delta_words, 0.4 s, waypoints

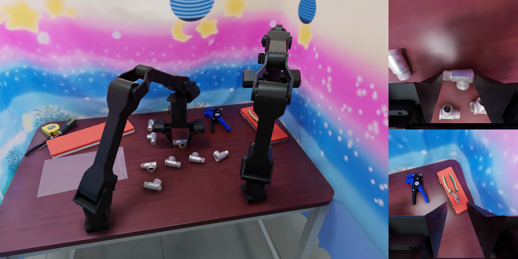R 265 474 907, 13 88 46, 99 -7 -14, 37. L -55 661 854, -1 100 -2, 100 1 -2, 50. Camera 676, 0 58 82, 100 0 0

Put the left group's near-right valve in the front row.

R right 0 tipaway 0 open 1 L up 18 away 1 close 41
